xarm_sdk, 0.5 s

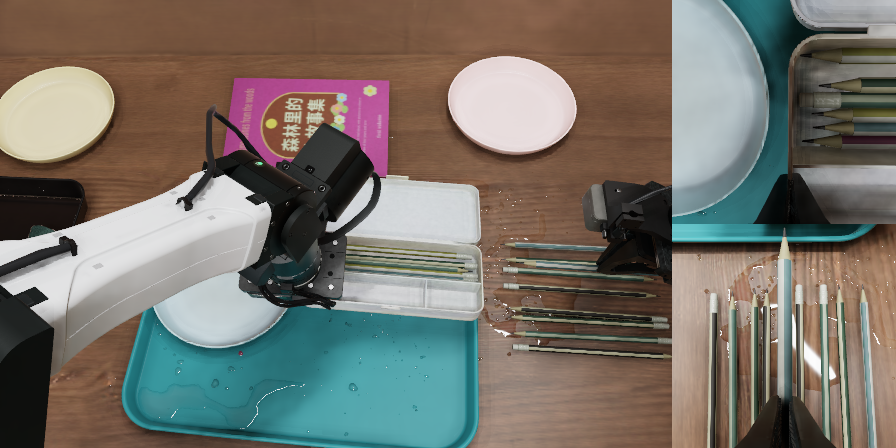R 333 -278 100, 3 48 -88, 100 -6 0, 6. L 312 61 91, 23 1 -97, -6 -100 -2, 2. Camera 1 -14 729, 52 5 -85, 4 -100 -4
right.set_servo_cartesian([333.2, -278.3, 100.0, 179.7, -28.9, 86.6])
right.set_gripper_position(55)
left.set_servo_cartesian([312.0, 60.7, 91.0, -178.6, -13.1, -3.7])
left.set_gripper_position(19)

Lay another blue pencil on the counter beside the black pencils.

right.set_servo_cartesian([332.1, -283.0, 37.9, 181.2, -28.2, 86.7])
right.set_gripper_position(14)
left.set_servo_cartesian([312.1, 60.7, 91.2, -178.6, -13.1, -3.7])
left.set_gripper_position(0)
